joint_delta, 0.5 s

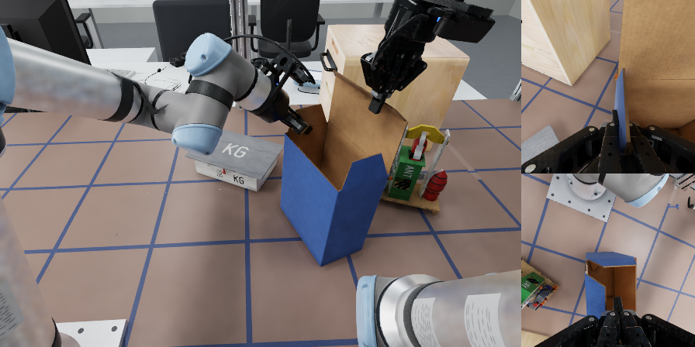R joints 81 -116 102 -71 -80 -210, 297 -237 388, -6 20 -98, -36 91 21, 0. L joints -118 -102 -114 -14 62 30, 444 -153 252, 30 -67 -68, -92 -39 -3, 4. Camera -168 -14 644, 76 -4 -65, -5 -100 -1

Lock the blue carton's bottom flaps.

R367523521476487366500 L500500500500500500496
